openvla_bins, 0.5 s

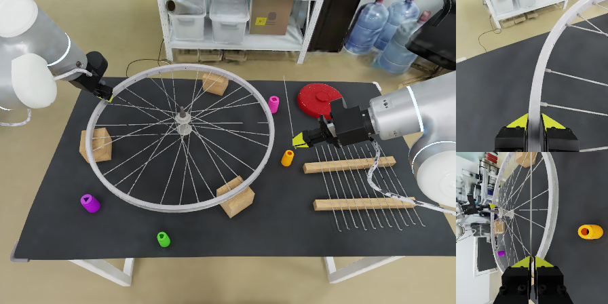R 185 -25 695, -81 25 53, 58 45 68, 4. L -404 -180 877, 9 27 96, 93 33 -18, 14. Camera 722, 4 -56 -83

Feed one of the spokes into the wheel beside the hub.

74 133 112 126 134 128 0 128 128 128 128 128 128 0
